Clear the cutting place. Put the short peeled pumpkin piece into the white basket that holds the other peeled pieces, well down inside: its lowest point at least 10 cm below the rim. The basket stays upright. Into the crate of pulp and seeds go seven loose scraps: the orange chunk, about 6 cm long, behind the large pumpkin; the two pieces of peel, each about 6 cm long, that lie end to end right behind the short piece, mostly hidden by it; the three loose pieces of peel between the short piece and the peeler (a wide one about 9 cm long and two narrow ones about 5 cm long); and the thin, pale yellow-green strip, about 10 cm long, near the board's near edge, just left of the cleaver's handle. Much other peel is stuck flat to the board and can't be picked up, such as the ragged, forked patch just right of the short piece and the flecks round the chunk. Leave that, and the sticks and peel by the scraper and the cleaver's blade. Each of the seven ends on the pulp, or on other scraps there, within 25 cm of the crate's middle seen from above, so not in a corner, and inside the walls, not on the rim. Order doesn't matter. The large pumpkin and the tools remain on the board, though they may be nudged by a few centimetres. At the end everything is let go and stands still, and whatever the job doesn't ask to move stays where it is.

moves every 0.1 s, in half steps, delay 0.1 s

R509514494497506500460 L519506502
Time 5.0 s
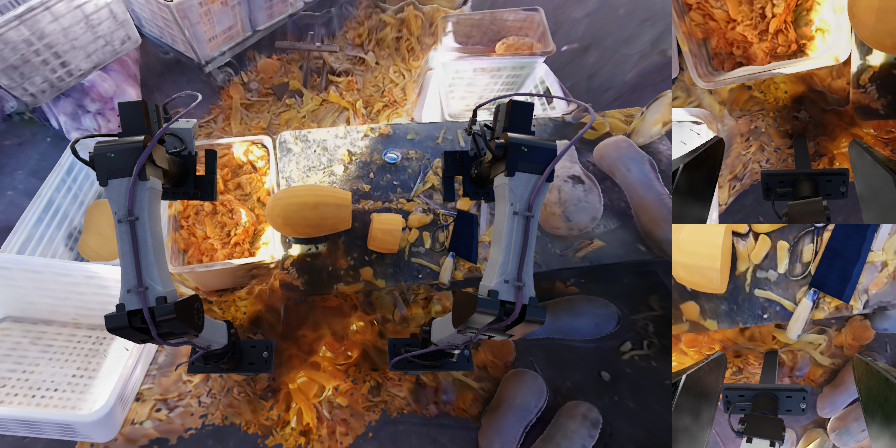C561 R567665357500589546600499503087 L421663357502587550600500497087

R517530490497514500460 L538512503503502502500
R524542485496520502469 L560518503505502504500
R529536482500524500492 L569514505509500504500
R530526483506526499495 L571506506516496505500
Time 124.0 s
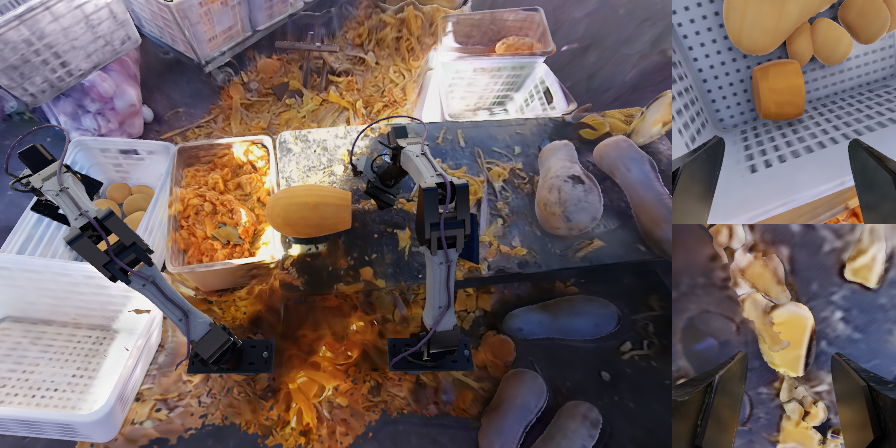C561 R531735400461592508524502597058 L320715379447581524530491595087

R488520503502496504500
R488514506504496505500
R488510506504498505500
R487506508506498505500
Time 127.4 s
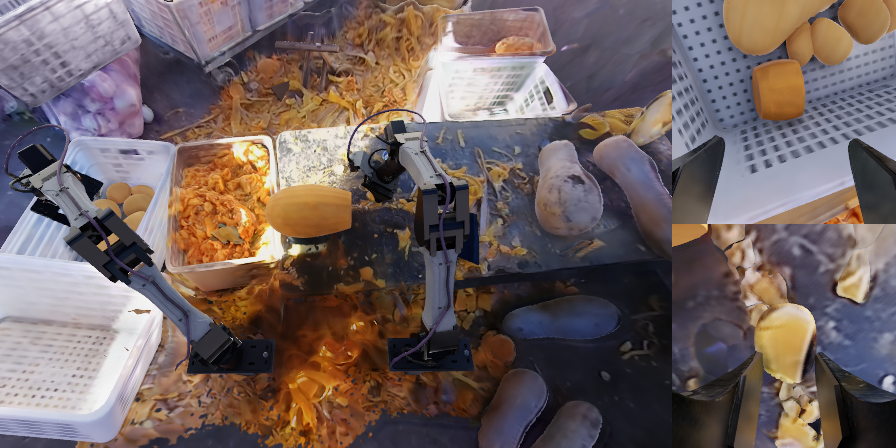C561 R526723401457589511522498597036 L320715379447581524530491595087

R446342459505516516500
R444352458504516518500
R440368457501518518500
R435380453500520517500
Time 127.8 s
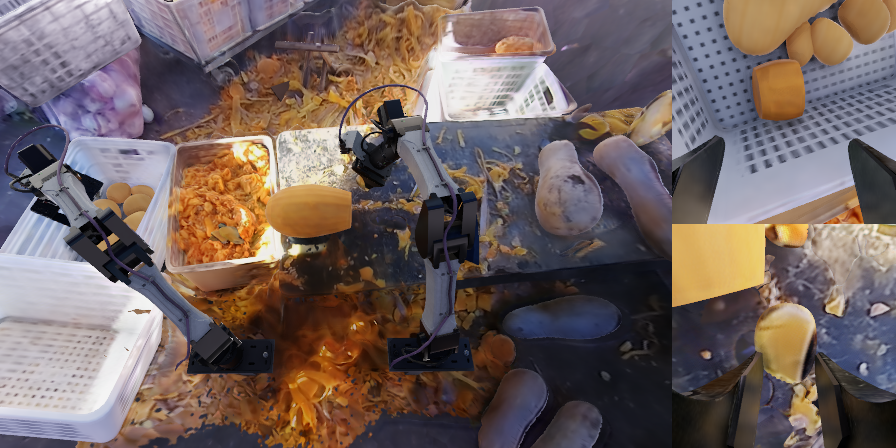C561 R516702398450585519526494596036 L320715379447581524530491595087

R429394454500520517500
R428406456500520517500
R429420458500522517500
R432428464500522517500
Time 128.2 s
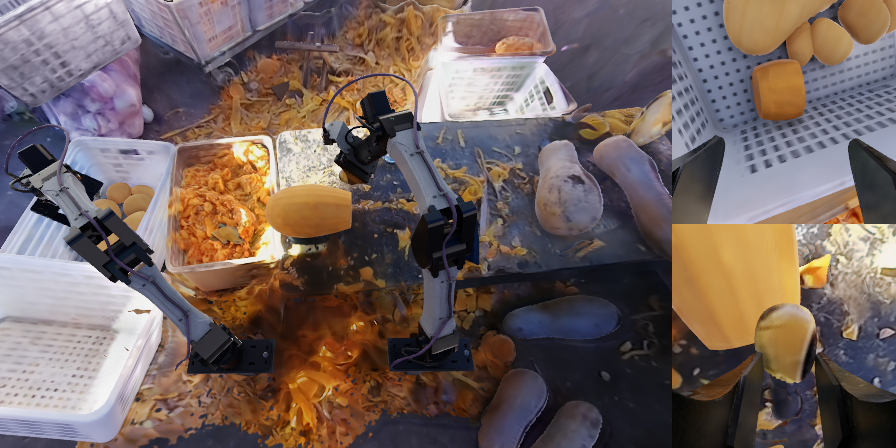C561 R503692391446582520531497595036 L320715379447581524530491595087

R431434473502524517500
R430438480507524518500
R429446484508524516500
R431452488509524514500
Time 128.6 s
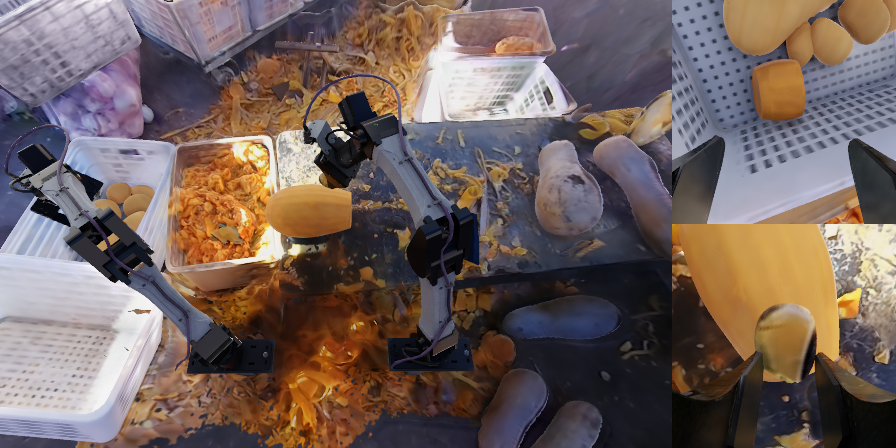C561 R490686384441578521535502594036 L320715379447581524530491595087

R432460491508526513500
R432466494508526513500
R434468495508526513500
R432466497509526514500
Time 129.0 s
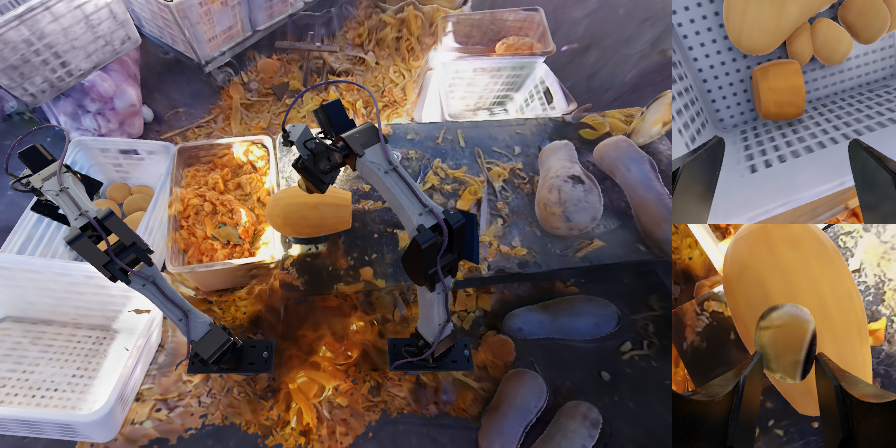C561 R477685378439576522539505592036 L320715379447581524530491595087

R431466498508526516500
R428468498508526516500
R427474500508526516500
R426480502508526516500
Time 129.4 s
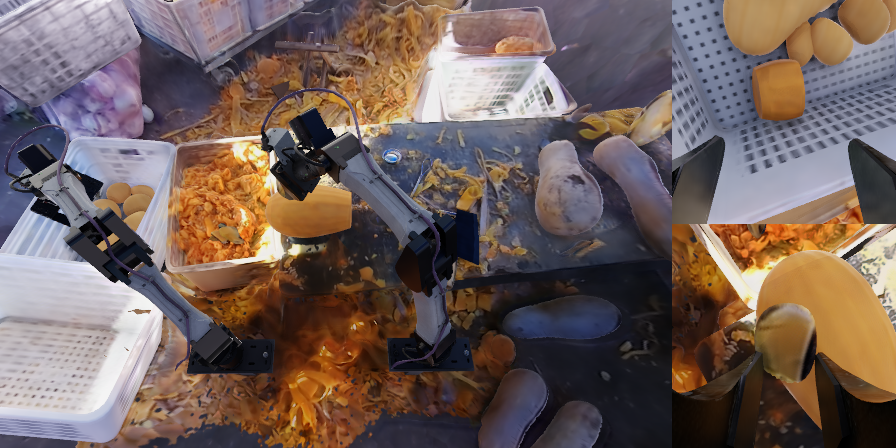C561 R465683373436573525544507590036 L320715379447581524530491595087

R425490506506526515500
R423498509505526514500
R422510514505528514500
R417518517503528512500
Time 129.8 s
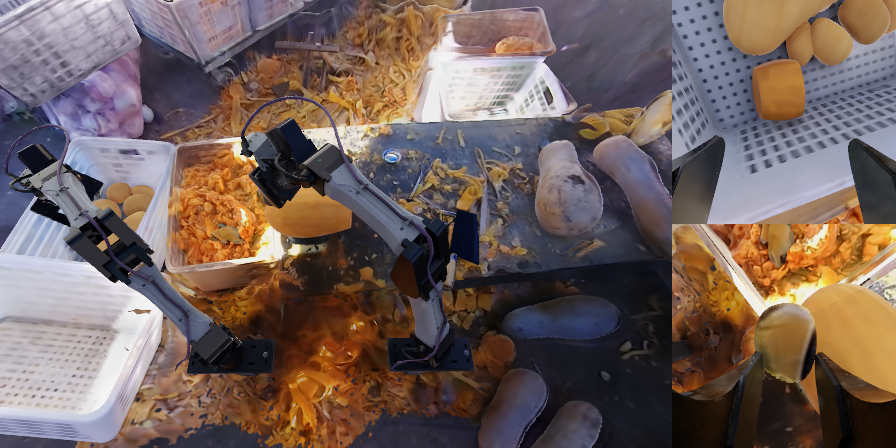C561 R453683368434569528547509588036 L320715379447581524530491595087

R416518522504526515500
R415518523504526515500
R415514529507526518500
R413510529508526519500
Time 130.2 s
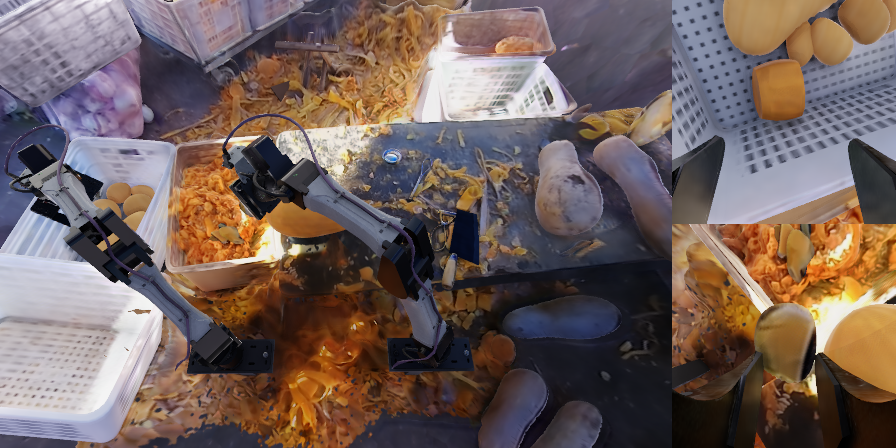C561 R442691365434569529551513585036 L320715379447581524530491595087

R415512533508524519500
R417516537508524519500
R423524542508524519500
R427532543508524516500
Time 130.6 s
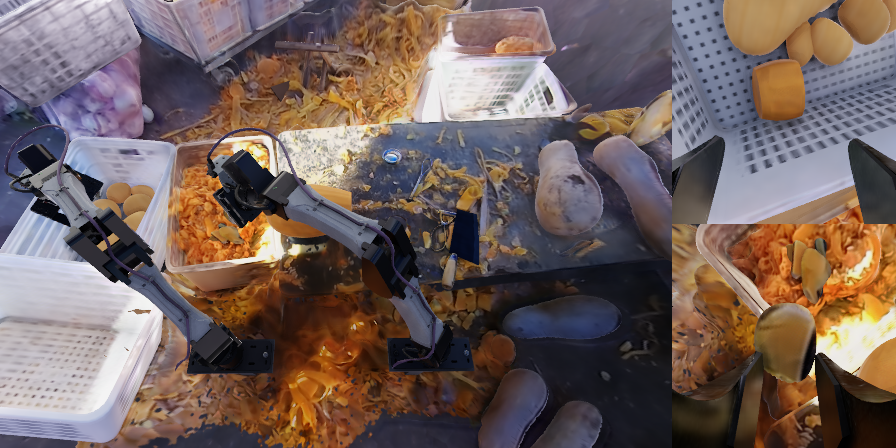C561 R431698364434568532555515582036 L320715379447581524530491595087

R434536548508522516500
R437540550509520514500
R446542555509518514500
R449544557509518514500
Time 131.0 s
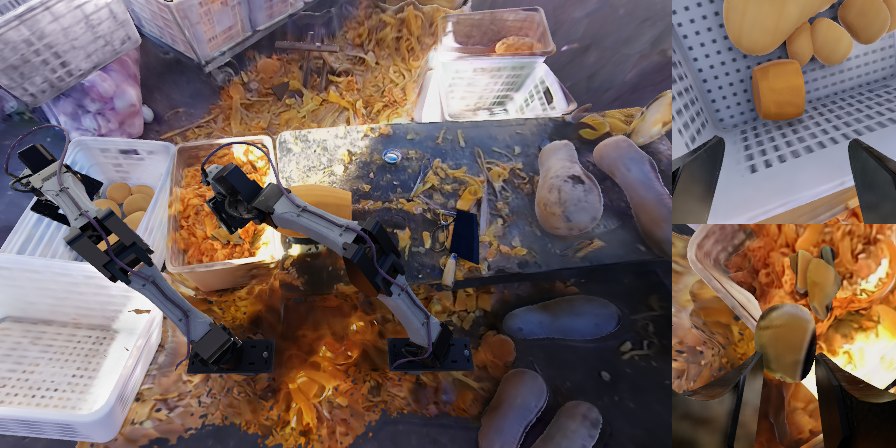C561 R424709366434568533557516580036 L320715379447581524530491595087

R453546559510516513500
R454546561510516513500
R459548561510516513500
R462550564509516512500
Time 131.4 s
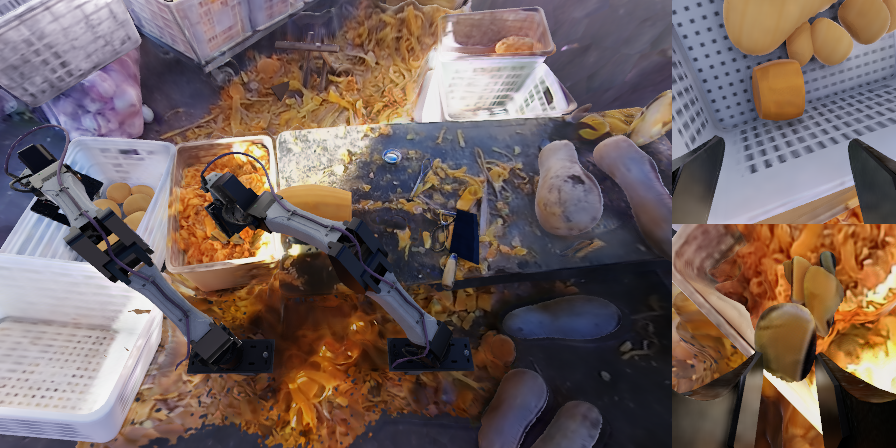C561 R419721369435568534558517579036 L320715379447581524530491595087

R463552565509516512500
R465552566509516512500
R469556561509514512500
R470556560510514510500
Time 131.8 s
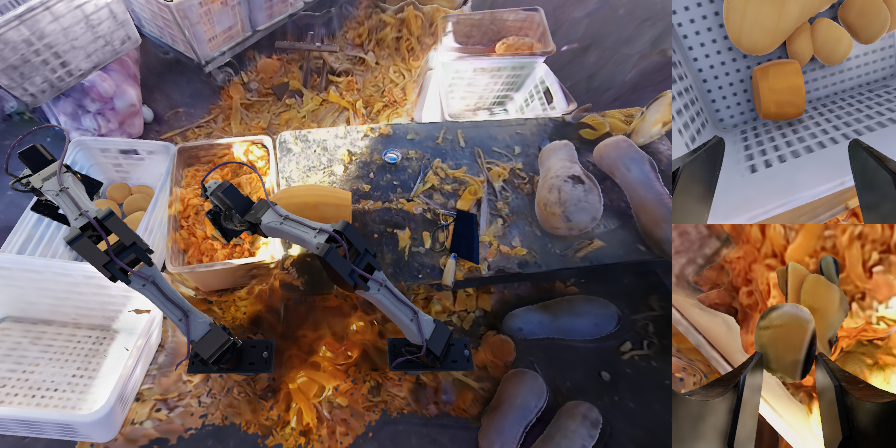C561 R415733372435568534559517579036 L320715379447581524530491595087

R476534555510514510500
R479526552509514512500
R483520550509514512500
R481518551510514513500
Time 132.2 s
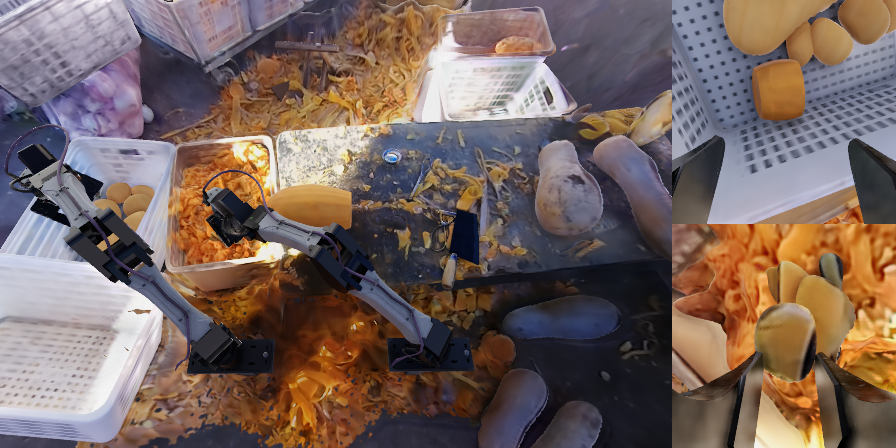C561 R413741373435568534559517579036 L320715379447581524530491595087

R484520548509514512500
R488520546508514509500
R489514544508514509500
R489508544510514510500
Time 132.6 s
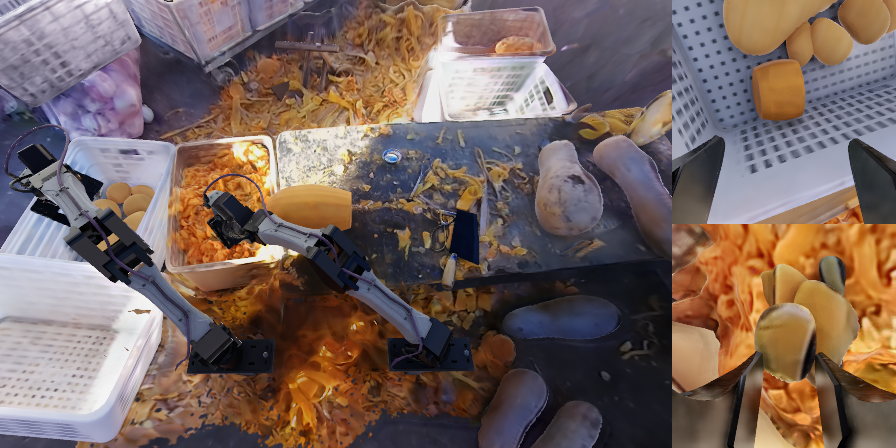C561 R412747374435568534559517579036 L320715379447581524530491595087

R490506543510514510500
R490508543510514510500
R491514541508514509500
R493514540507514508500
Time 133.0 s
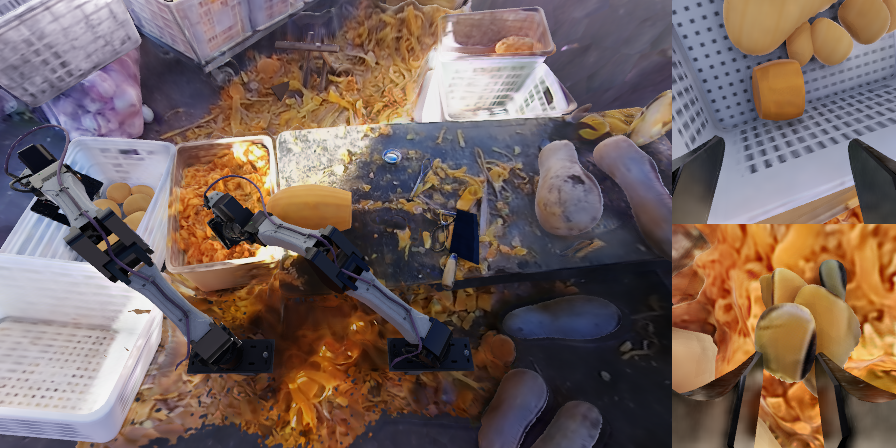C561 R411748374434567534558517579036 L320715379447581524530491595087

R494510538507514508500
R494502538507514508500
R497500538507514508500
R497500538507514508500
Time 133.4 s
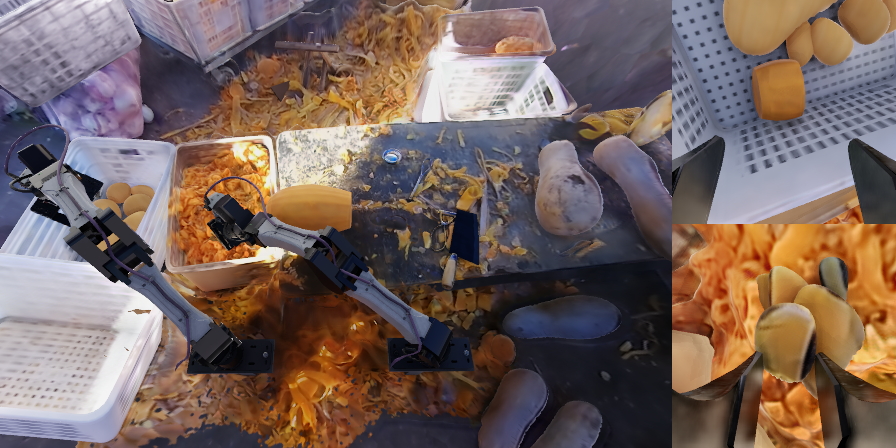C561 R411749374434567534559517579036 L320715379447581524530491595087

R497500538507514508500
R498500536507514508500
R501500528505510504500
R504502521504508501500
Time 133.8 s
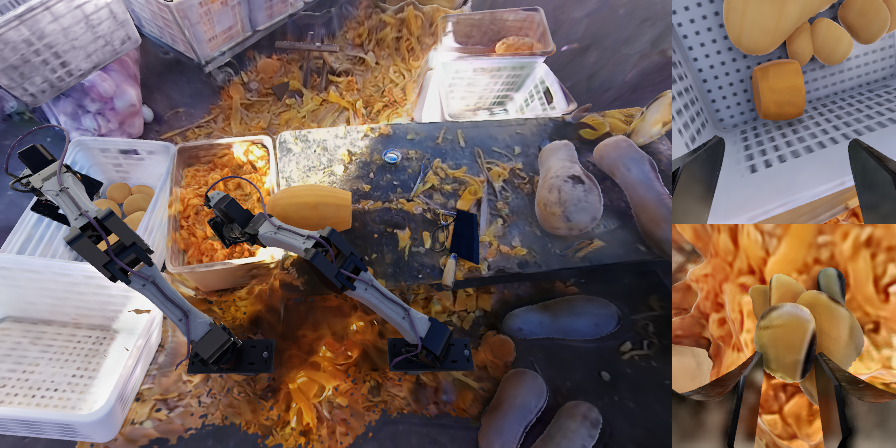C561 R409749377433564539561517577036 L320715379447581524530491595087

R504502511
R505504504
R504506498
R502506494
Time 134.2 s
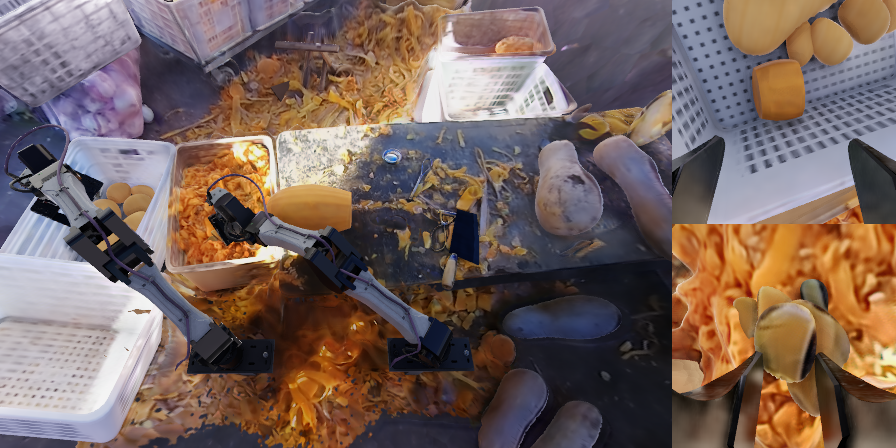C561 R410748380434563542564516576036 L320715379447581524530491595087

R502506494
R502506494
R502506494
R502506494
R502506494
R500506493
R502506494
R502506494
R502506494
R502504494
R501502496
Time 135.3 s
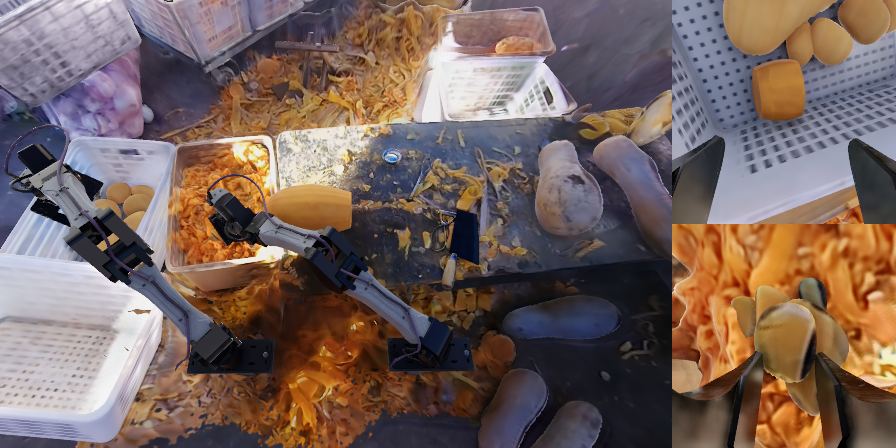C561 R410749380435563542564516575036 L320715379447581524530491595087

R501502496
hold
hold
hold
hold
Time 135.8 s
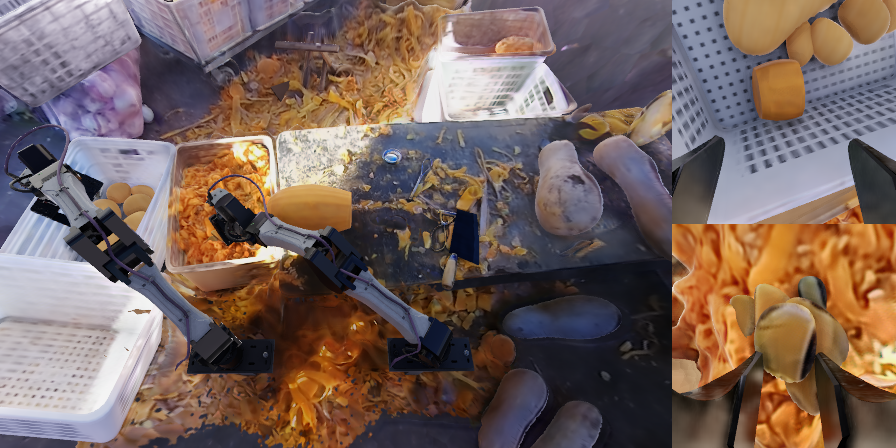C561 R410749380435563542564516575036 L320715379447581524530491595087

R501500498498500499535
R501500498498500499535
R500498500500500500523
hold
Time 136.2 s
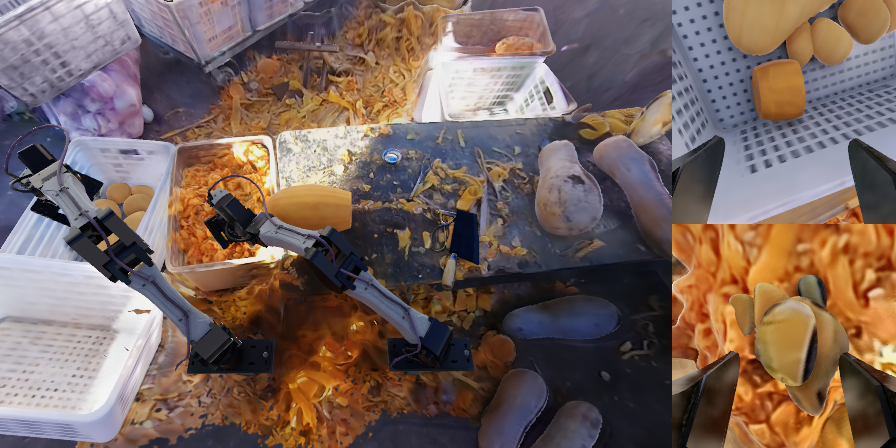C561 R410750379435563542564516575069 L320715379447581524530491595087

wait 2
R500496500
R505464496
R509432494
R516390482500498500500
R519344474
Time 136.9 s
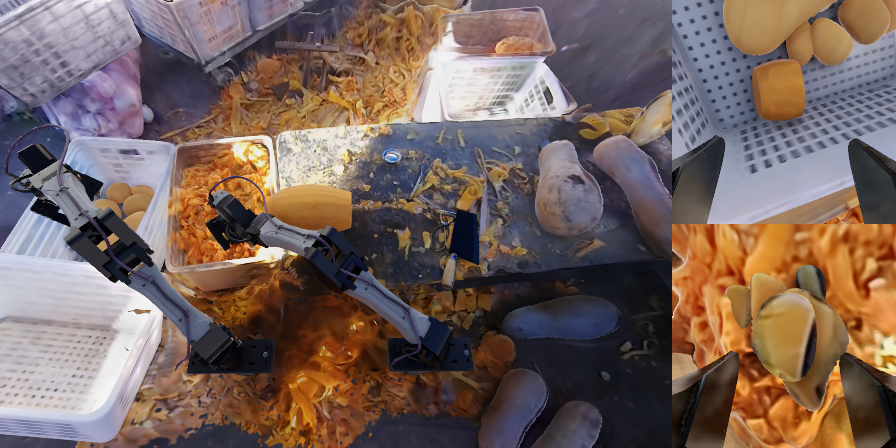C561 R413751378437567540564515575069 L320715379447581524530491595087

R509348482504498505500
R505330476506498509500
R512338461505496506500
R525342444503494502500
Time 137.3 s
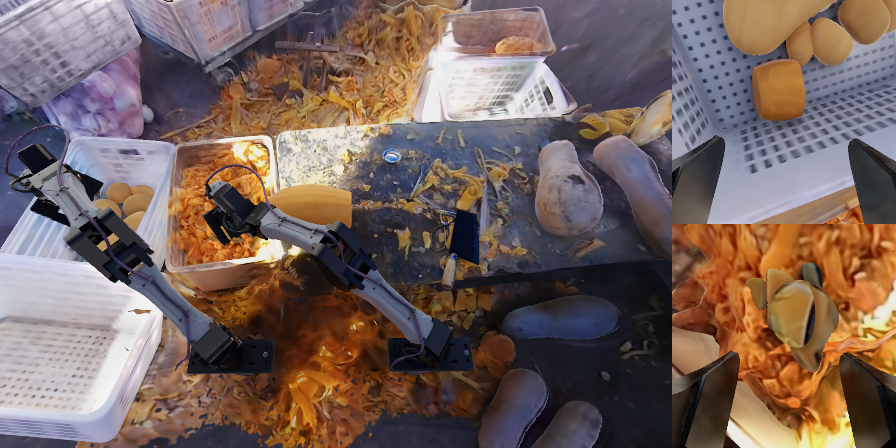C561 R416733375438567540564515575069 L320715379447581524530491595087

R531334433503494500500
R519366449505494504500
R534378455504494501500
R556396459502492494500
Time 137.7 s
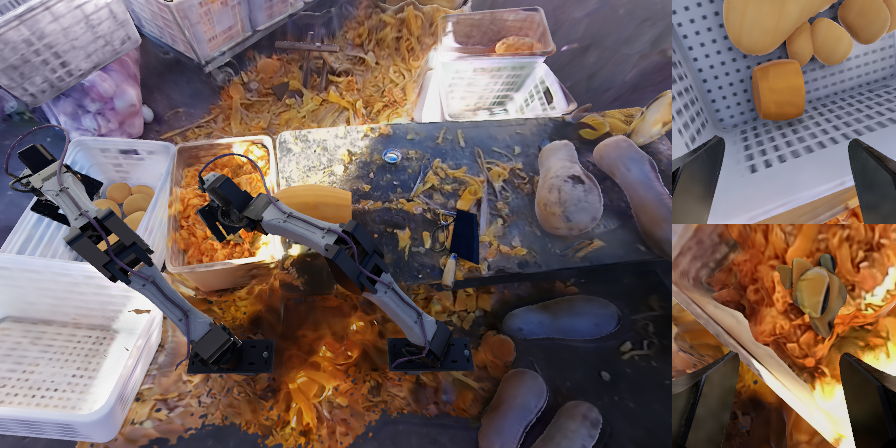C561 R419715368436567538562515577069 L320715379447581524530491595087

R577406465500490490500
R582400472502488491500
R560412480504490498500
R564422488504490498500
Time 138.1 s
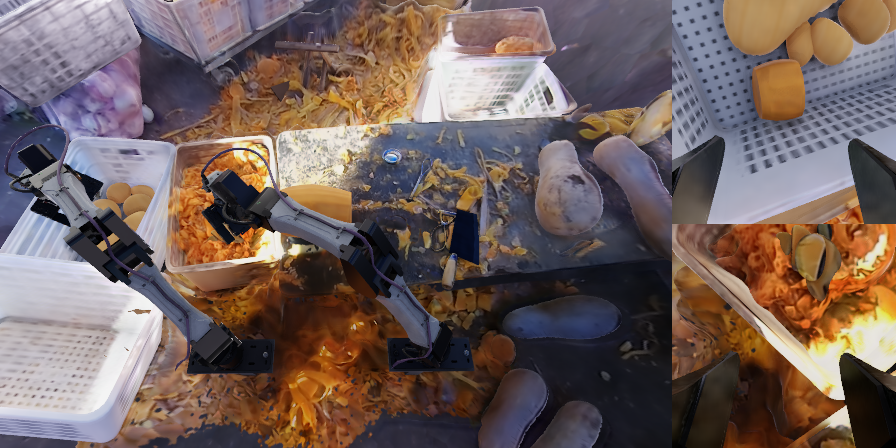C561 R429707363440573534560512579069 L320715379447581524530491595087

R573434490502488494500
R586440490500486493500
R590434490500486493500
R592434492502484494500
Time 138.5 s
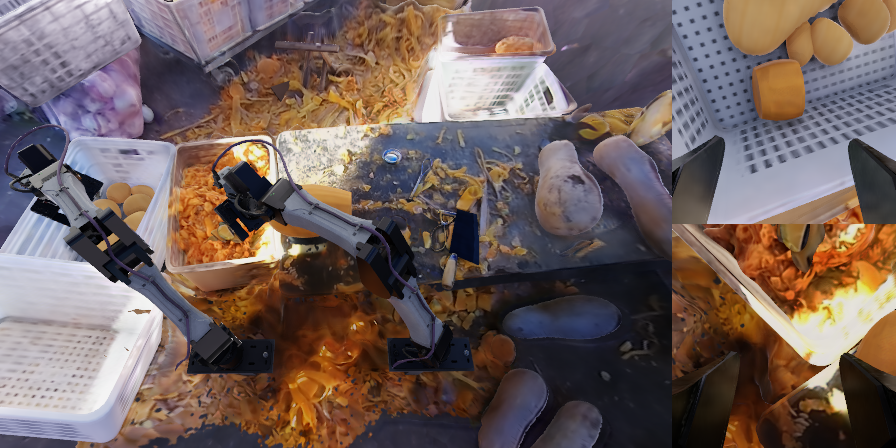C561 R441704363444577531558510581069 L320715379447581524530491595087

R590436490502484494500
R590446490502482494500
R590452490500482493500
R590458490500482493500
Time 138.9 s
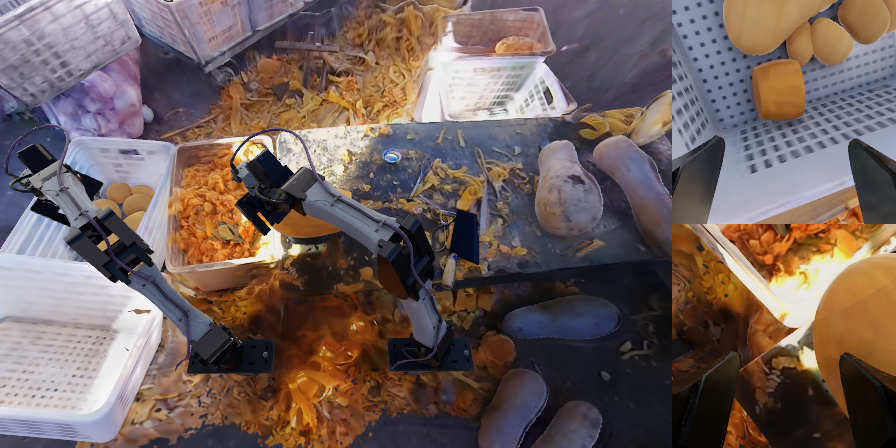C561 R455700364447580527555507583069 L320715379447581524530491595087

R590458490500482493500
R590462488500482493500
R588462489500480493500
R588464489500480493500
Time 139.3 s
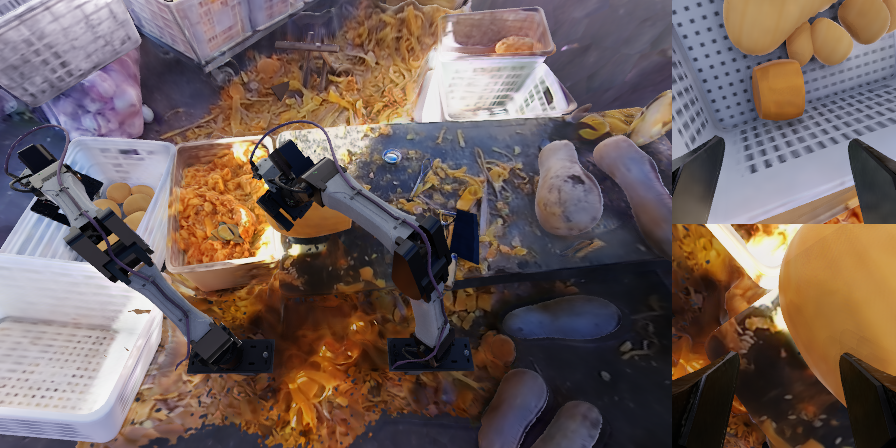C561 R468699365451584523551506586069 L320715379447581524530491595087

R590468488499480492500
R591472486500480490500
R591474486500480490500
R589476485499480492500
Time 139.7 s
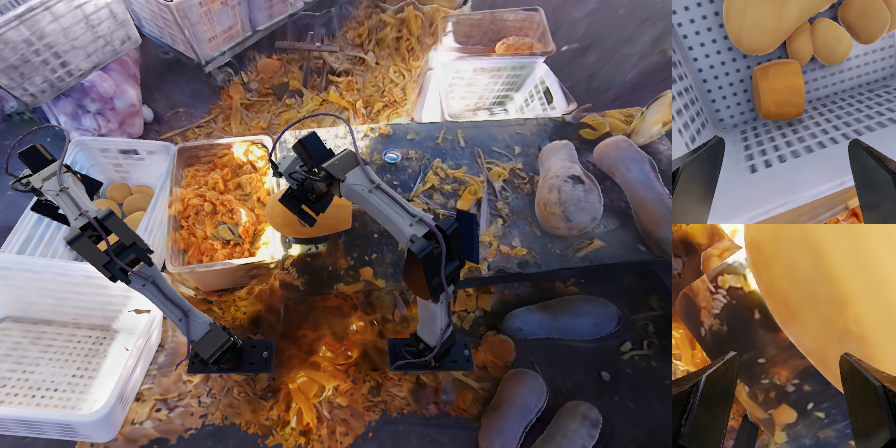C561 R482698367456587519546504589069 L320715379447581524530491595087

R589478485499480492500
R589482482499480492500
R589484482499480492500
R587486481499478492500
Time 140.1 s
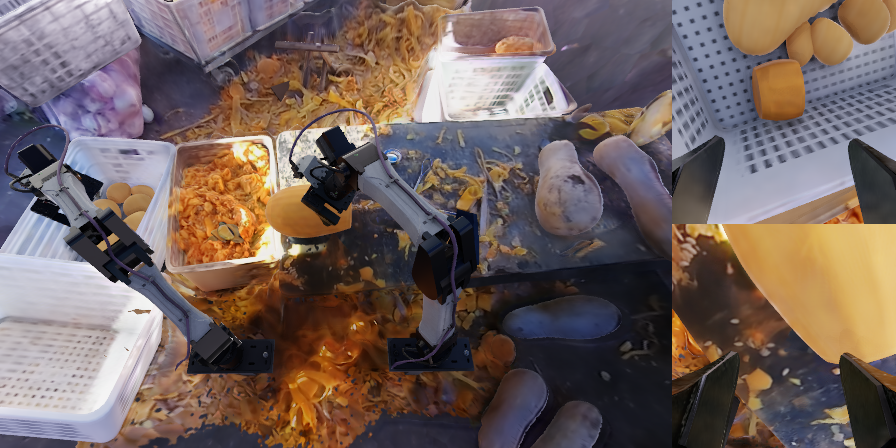C561 R496699368461591515541503591069 L320715379447581524530491595087

R586488482499478492500
R584492481497480490500
R583494480497480490500
R583498480497480490500
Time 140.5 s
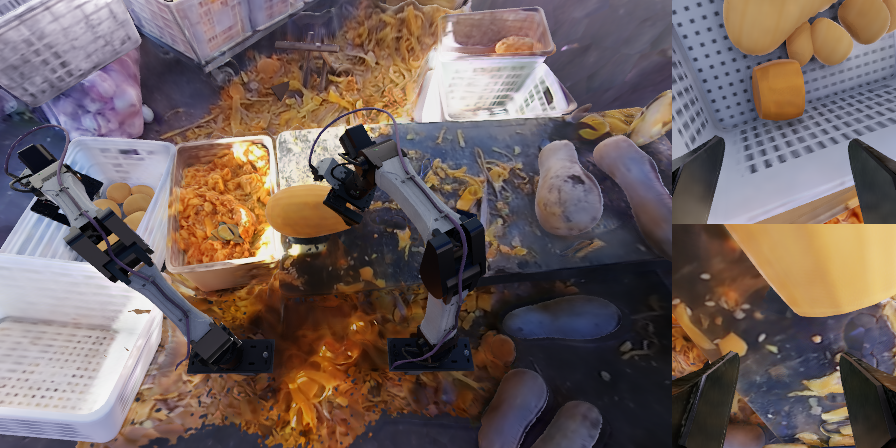C561 R509702369466593512536502593069 L320715379447581524530491595087

R583500480499480492500
R582502482500480490500
R579504482500480490500
R578508484498480489500
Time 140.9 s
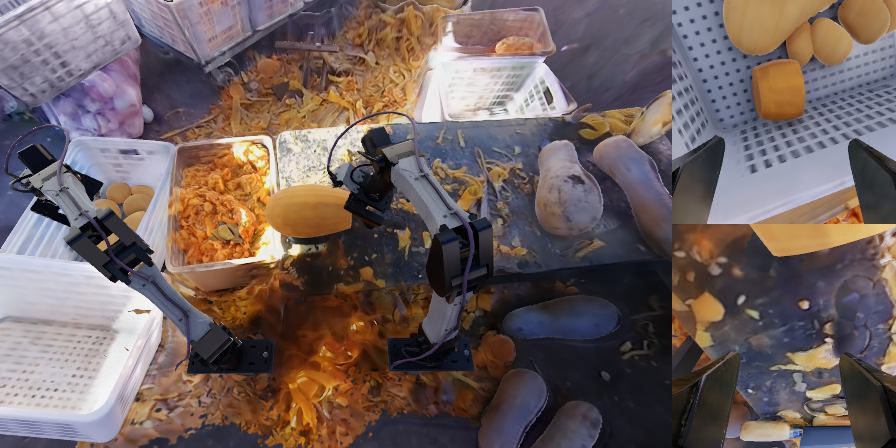C561 R522706369470595508530502595069 L320715379447581524530491595087

R580512483500480487500
R582516484501480486500
R582518484501480486500
R580518490502482484500
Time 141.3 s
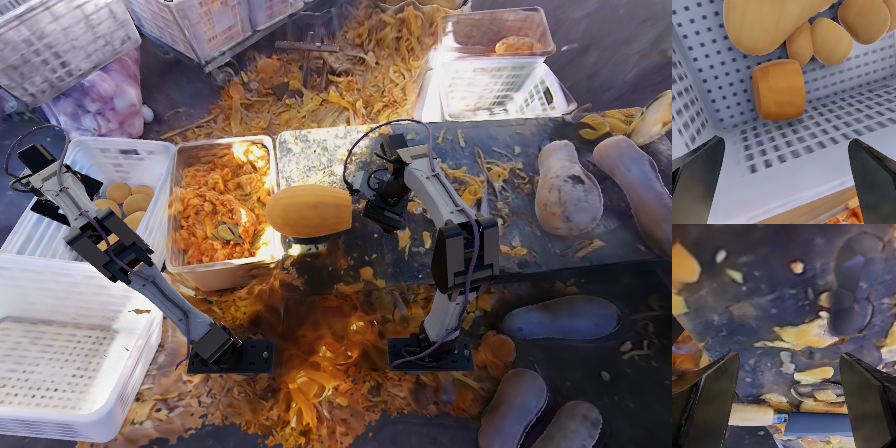C561 R534712368475597502524504597069 L320715379447581524530491595087

R578516496504482485500
R578518499506482485500
R578522504506482485500
R578526504506482485500
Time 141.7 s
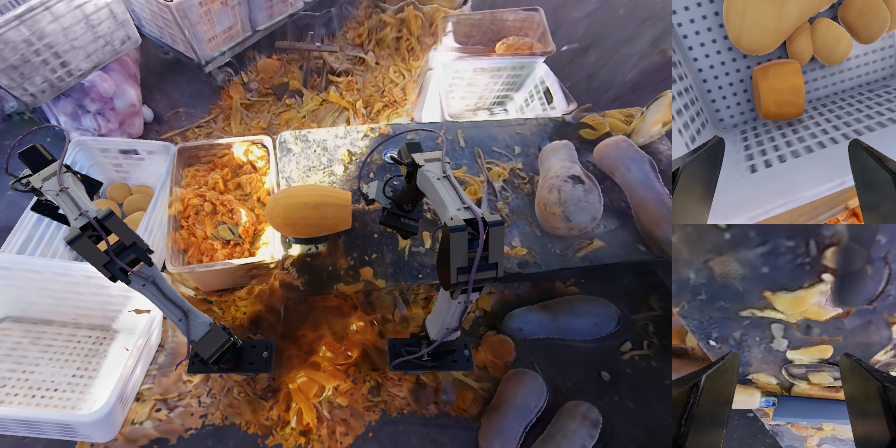C561 R546718367481598499519505598069 L320715379447581524530491595087

R574526508506482485500
R552518507504484488500
R544518508504486488500
R538524506502488491500
